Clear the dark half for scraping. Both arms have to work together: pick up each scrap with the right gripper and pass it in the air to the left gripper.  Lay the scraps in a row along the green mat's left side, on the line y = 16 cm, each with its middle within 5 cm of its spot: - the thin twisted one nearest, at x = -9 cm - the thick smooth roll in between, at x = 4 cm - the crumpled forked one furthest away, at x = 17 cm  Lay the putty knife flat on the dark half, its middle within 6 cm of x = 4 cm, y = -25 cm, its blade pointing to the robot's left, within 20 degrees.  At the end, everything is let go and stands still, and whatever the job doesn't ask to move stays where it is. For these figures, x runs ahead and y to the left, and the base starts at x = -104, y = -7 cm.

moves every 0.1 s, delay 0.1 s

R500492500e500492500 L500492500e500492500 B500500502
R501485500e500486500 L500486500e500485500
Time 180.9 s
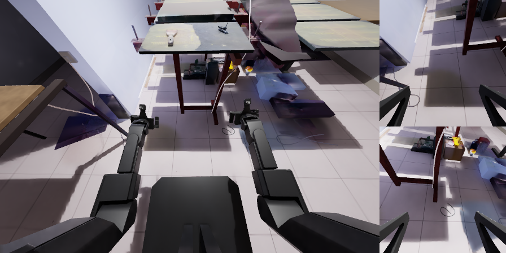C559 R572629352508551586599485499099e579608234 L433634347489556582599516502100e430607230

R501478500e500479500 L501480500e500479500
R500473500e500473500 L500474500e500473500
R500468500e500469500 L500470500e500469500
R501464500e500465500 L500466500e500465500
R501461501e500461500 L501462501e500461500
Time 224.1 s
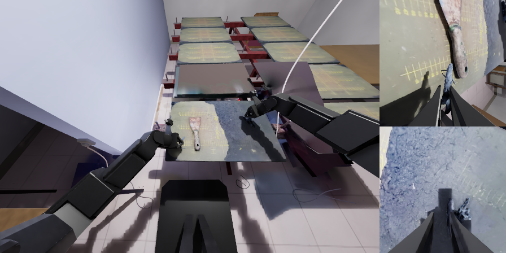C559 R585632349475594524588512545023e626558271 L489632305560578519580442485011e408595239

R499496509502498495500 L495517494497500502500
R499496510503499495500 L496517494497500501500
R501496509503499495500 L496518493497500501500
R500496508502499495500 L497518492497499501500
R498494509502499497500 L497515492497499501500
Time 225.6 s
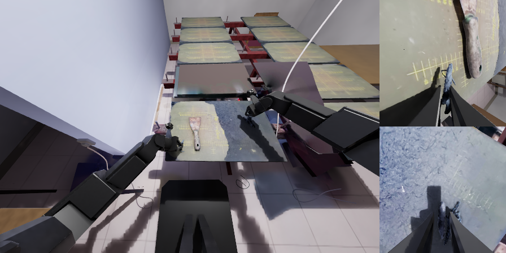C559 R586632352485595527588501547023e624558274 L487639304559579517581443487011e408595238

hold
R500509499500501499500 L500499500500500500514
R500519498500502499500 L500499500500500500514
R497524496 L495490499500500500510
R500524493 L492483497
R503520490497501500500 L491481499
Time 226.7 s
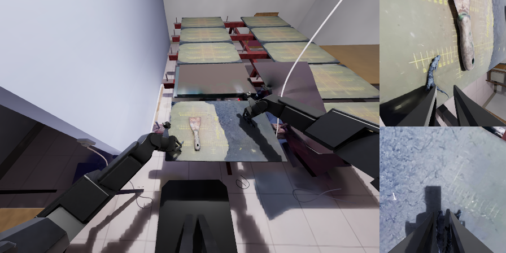C559 R586638354486595529589499546023e622560275 L485634301559579515581442487024e405593237

R501513490 L494485503
R501513490 L493485503
R501514491 L493485503
R501513491 L494487503
R501512491 L495489504
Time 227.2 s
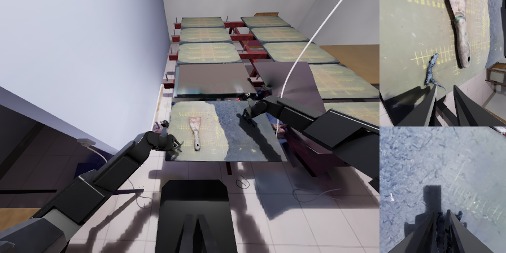C559 R586640354486595529589499546023e621561276 L483630301559579515581442487024e403592237

R501510490 L496492504
R502510490 L496492504
R501510490 L496493504
R501510491 L496493504
R501507493 L497494503
R501503497 L498496502
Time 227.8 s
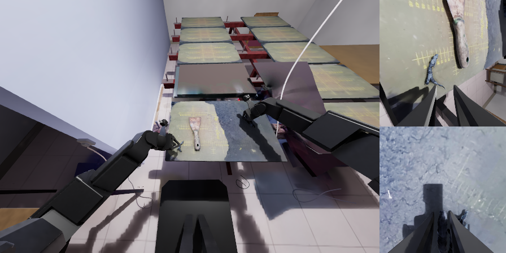C559 R586642352486595527589500546023e621562275 L483629301559579516581442487024e403592237

L499497501
L500498501
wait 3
R500499500500501500495
R500499500500501500495
R499499500500500500490
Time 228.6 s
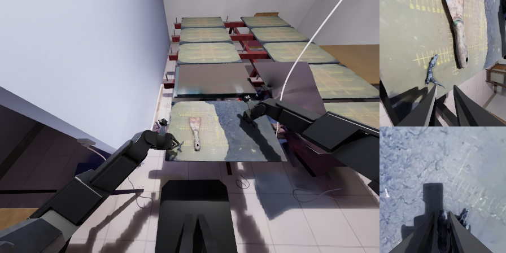C559 R586643352486595527589500545020e621562275 L482628302559579517581443487024e402592237

R499498500500500500491
R499498500500500500492
R499498501500500500494
R500499501500500500495
R500499500500500500495
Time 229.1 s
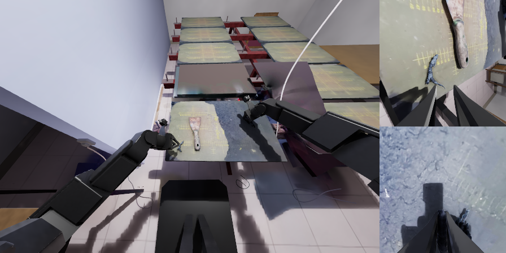C559 R586643352486595527589500545012e621562275 L482628302559579517581443487024e402592237

R499498501500500500505
hold
hold
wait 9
R497484499500500502500 L508498503501500497500
R494470498500500503500 L516496507502500494500
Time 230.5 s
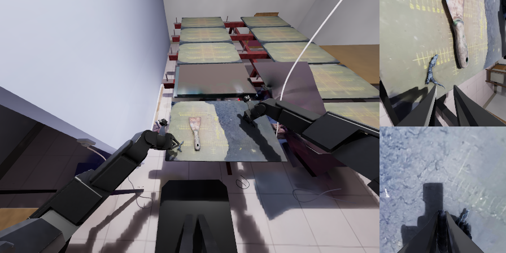C559 R586643352487596526589500545012e621562275 L482628302559579517581442486024e403592237

R493462500502500503500 L519496508502499493500
R497468500503502509500 L523497511502498491500
R492475499502503517500 L524498513502498490500
R489483495501503518500 L526499515502498490500
R488492489500503518500 L527498515502498490500
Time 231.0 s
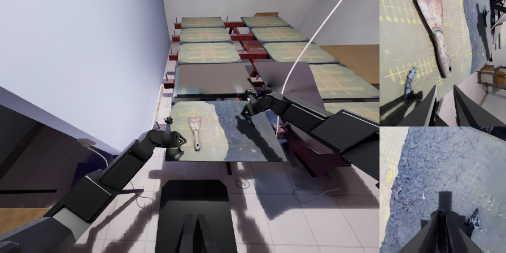C559 R577630351469591527588517544012e624560272 L493625305570569521572432483024e408596237

R486495486499503518500 L526497517503498490500
R487492488499504518500 L526496517503498490500
R486489490500504519500 L526497517502498490505
R486491490500504518500e501513483 L527497516502499490505
R485493489499503518500e499515483 L526497517503498490500
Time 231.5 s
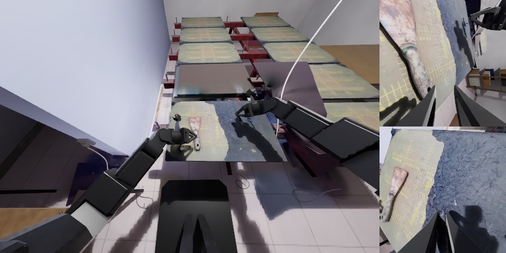C559 R566625347440575528579547540012e625565267 L507623311580554526559422478027e418601239

R479492489500503520500 L526497517503498490500
R476492491500503520500 L526498516502499490500
R479493490499503520500 L527497517502499490500e528508507
R480493490499503519500 L527498517502498490500e529507507
R480494491499504519500 L528498517501497490500
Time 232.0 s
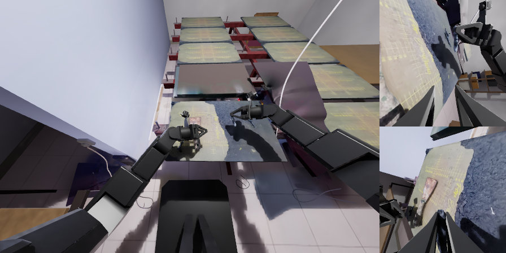C559 R554620343419550531558572537012e623572261 L520619317589536530544414472029e428604242

R482496491499504518500 L524500515501499492500
R486498492498503515500 L520500513501499493500
R490499494498502511500 L518501511501499494500
R498500497499502506500 L512502506500500496500
R499500498499502506500 L510501506499500497505
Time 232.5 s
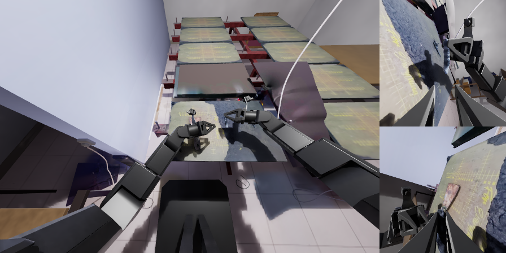C559 R545616339410527533538586535012e618579258 L530618322592523533533411469029e438606245

R499499497499503506500 L509500506500499497505
R497501496499502506500 L512499506500499497500
R496501495499501506500 L512499505500500497500
R497500497499502505500 L510499505500500497500
R498500497498502505500 L509500506500500497500
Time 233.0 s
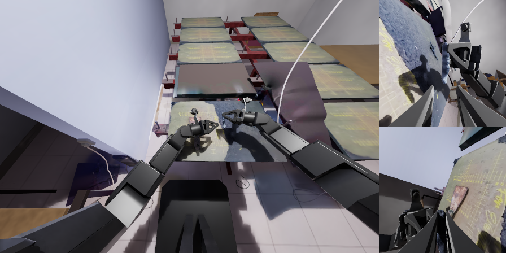C559 R542615338408518534530589534012e616581257 L533617324593518534529410468033e441607247

R499500496499502505500 L510500505
R500500498499501503500 L508501504
R501502498 L505500503
R504503499e499502495 L503500502
R505503499e499502495 L503500502
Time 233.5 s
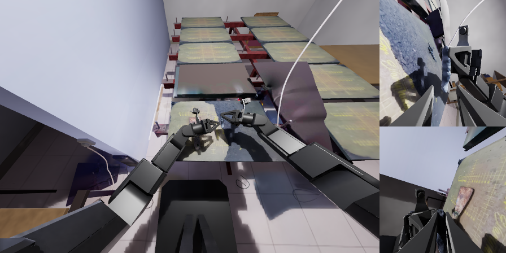C559 R540614338407513535525591533012e615583256 L535617325593516534527409468033e442607248

R504503499 L503500502
R504504498 L503499502
R504504498 L503499500
R503502499
R503501500
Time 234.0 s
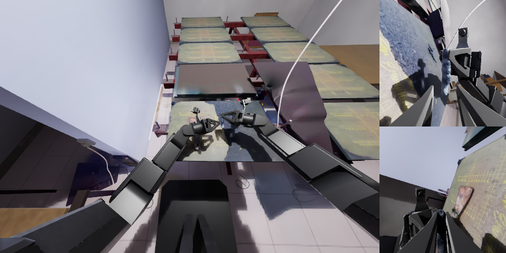C559 R540614337407513535525591532012e614584255 L535617326593516534527409468033e443607249

R502499500
R501499501
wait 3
L506500502
L511500504
L514500504
L508499502
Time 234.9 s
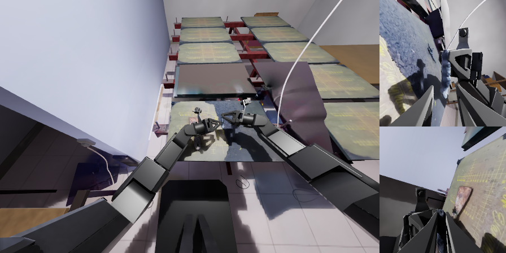C559 R540615338407513536525591532012e614584255 L539617327593514534526409469033e445606250

L505502502501500501500
L504503502
L507502502
L508500502
L508500503e501496509
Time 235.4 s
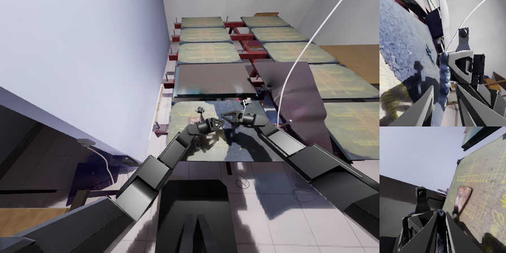C559 R540615338407513536525591532012e614584255 L542617328593514534526409468033e448606251

L505501503e498496509
hold
L496503501
L496503500
L496502501
L497502500
L497502500
L497502500
L497501500
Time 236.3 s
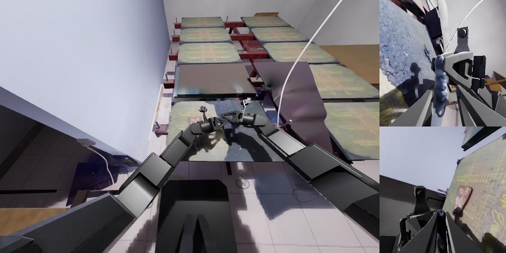C559 R540615338407513536525591532012e614584255 L544617328593514534526409467033e448606254

hold
hold
hold
L500499500500500499495
L500499500500500499495
L500500500500500500490
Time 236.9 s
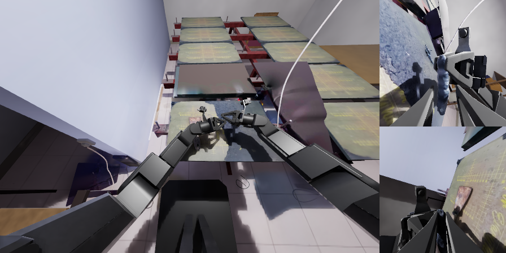C559 R540615338407513536525591532012e614584255 L544617328593514534526409467030e448605254

L500501500500500500490
L500500500500500500490
L501499500500500500490
L501497500500500500492
L501497500501500500493
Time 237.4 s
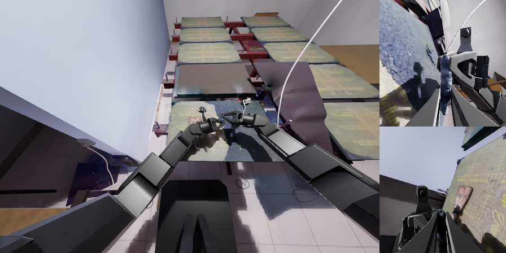C559 R540615337407513535525591532012e614584255 L543618329593515534526409468014e448605254

L501497500501500499495
L501498500500500500495
L501498500500500500505
L501497500
L501497500
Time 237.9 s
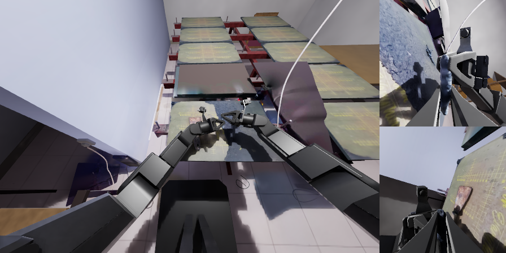C559 R540615337407513535525591532012e614584255 L544618329593515534526409468014e448605254

L501498500
L500498500
hold
L500498500
L500497500
L500498500
L500498500
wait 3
R500499500500500500520
R500499499500500500520
R500499499500500500514
hold
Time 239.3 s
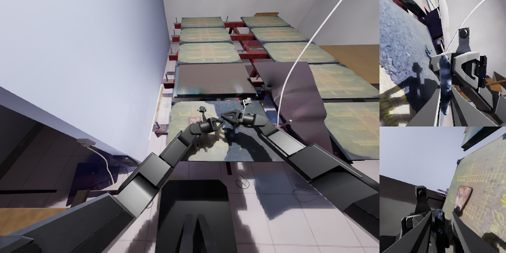C559 R540615338407513536525591532030e615584255 L544618329593514534526409467013e448605254

hold
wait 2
R515499496 L485500497
R529499492 L470499494
R540501490 L459499492500500501500
R536508494498502491500 L459504497498498510500
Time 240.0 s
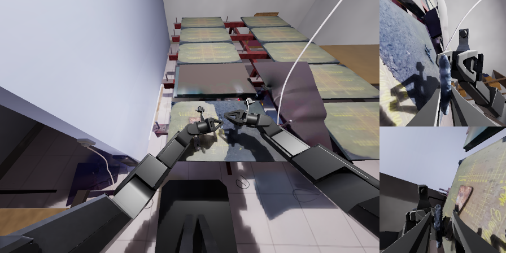C559 R546613336407512535524591534030e617582253 L539617327593515533526409467013e444605253

R526510498497502484500 L468503501497498516500
R520505499498500482500 L474495503499500517500
R517500500500498483500 L474496505499500517500
R517501503500498483500 L470498508500500518500
R518499507500499483500 L471497509500500519500
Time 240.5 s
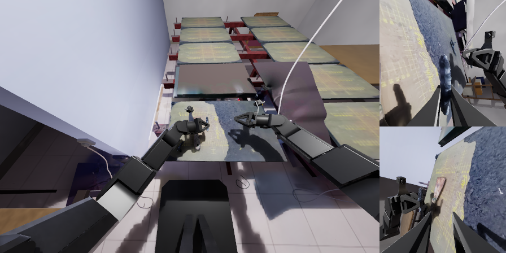C559 R560620335415539536550582528030e626574250 L522623327583544533553418476013e433603251

R520498507500499482500 L473499507499501519500
R520500506500499482500 L474499506499501518500
R519500506500499483500e506488504 L472501507499501519500e488488516
R518501506499499483500e504490505 L472502507499501519500e489488517
R518500507499499483500 L473502508498500518500
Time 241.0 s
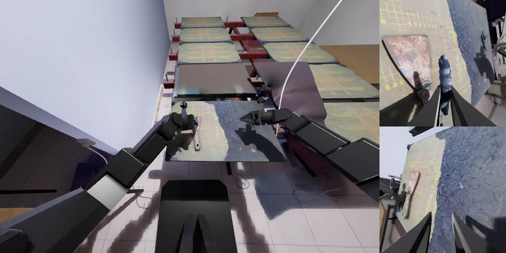C559 R571625337433566534574562526030e630567252 L507626330563572530578440481013e426598259

R521497509500499482500 L472502508498501519500
R521498508500499482500 L471503508498500519500
R519502505500499483500 L472504508498500520500
R518502505499499483500 L475508506497501520500
R519502506499499483500 L477509506497501520500
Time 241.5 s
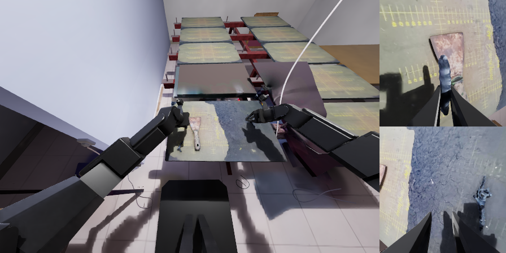C559 R583629339458585533590536524030e631563255 L494629333536590525593468484013e422592268

R518500508500499484500 L480516506498499513500
R516500506499499486500 L484519504499500506500
R512500504499499489500 L485520501498499503500
R510498505500499491500 L488519499498499502500
R508498505500499493500 L493517498
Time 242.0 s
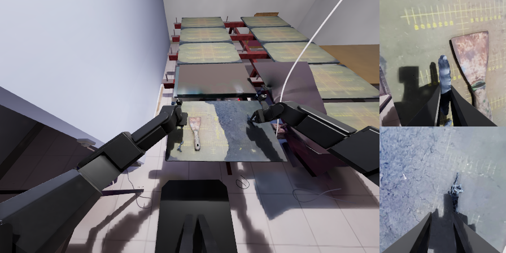C559 R591631341480593531596513525030e631561259 L488633336522594525597482483013e421589273

R506498505500499495500 L495517495497499501500
R505498505500500495500 L496516495497499501500
R506499504500500495500 L498514495e499499499
R504499504500500496500 L499514495
R505499504499500495500 L499513495
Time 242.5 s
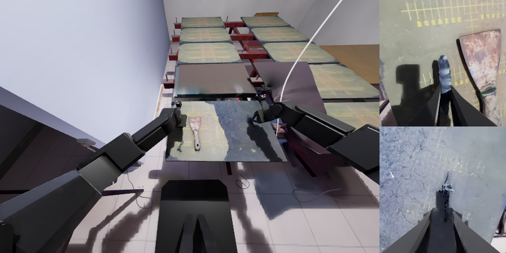C559 R595632341489595530597503525030e631560260 L487639336522595525597482484013e421589272

R503498505500500497500 L497509497
R499497505 L499507496
R498497503 L500506496
R498497503 L499505496
R497497503 L499505496
R497497504 L500505496
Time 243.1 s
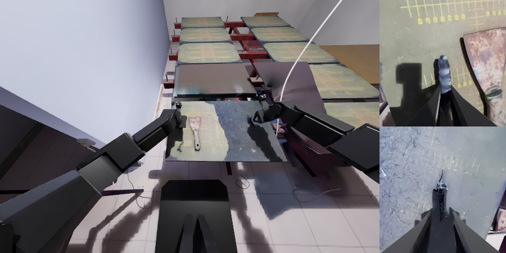C559 R596632341493595529597500525030e631560261 L486640336521595524597483484013e421589272

R498497503 L500504496
R498498503 L500503496
L500502497
hold
R498499500
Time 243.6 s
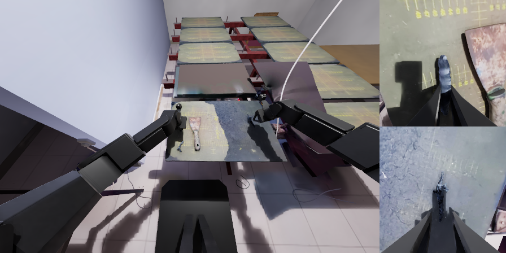C559 R596632342493595530597500525030e631560261 L486641335521595523597482485013e421589272

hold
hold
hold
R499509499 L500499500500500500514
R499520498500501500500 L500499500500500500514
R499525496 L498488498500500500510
